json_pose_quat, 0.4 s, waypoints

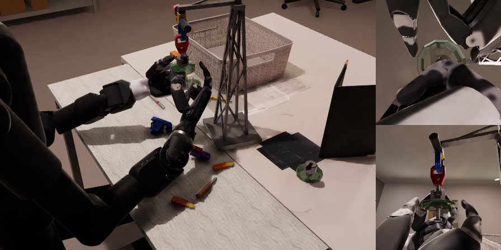R 458 -9 230, -5 70 71, 100 3 4, 70, tips 6 79 173, 7 165 178, -12 101 122, -23 102 121, -37 101 123. L 455 28 249, 7 -41 91, 100 -3 -9, 23, tips 29 110 162, 31 158 167, 30 111 106, 50 114 101, 65 118 97. Camera 47 -779 683, 39 72 -58, 88 -48 -1
{"right": {"position": [0.458, -0.009, 0.230], "rotation": [0.659, -0.252, -0.285, -0.648], "gripper": 0.070, "thumb": [0.006, 0.079, 0.173], "index": [0.007, 0.165, 0.178], "middle": [-0.012, 0.101, 0.122], "ring": [-0.023, 0.102, 0.121], "little": [-0.037, 0.101, 0.123]}, "left": {"position": [0.455, 0.028, 0.249], "rotation": [0.673, 0.121, 0.176, -0.708], "gripper": 0.023, "thumb": [0.029, 0.110, 0.162], "index": [0.031, 0.158, 0.167], "middle": [0.030, 0.111, 0.106], "ring": [0.050, 0.114, 0.101], "little": [0.065, 0.118, 0.097]}}

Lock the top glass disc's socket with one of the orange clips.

{"right": {"position": [0.455, 0.000, 0.225], "rotation": [0.652, -0.276, -0.284, -0.646], "gripper": 0.080, "thumb": [0.006, 0.078, 0.173], "index": [0.007, 0.166, 0.178]}, "left": {"position": [0.455, 0.029, 0.249], "gripper": 0.030, "thumb": [0.029, 0.111, 0.162], "index": [0.031, 0.157, 0.167]}}
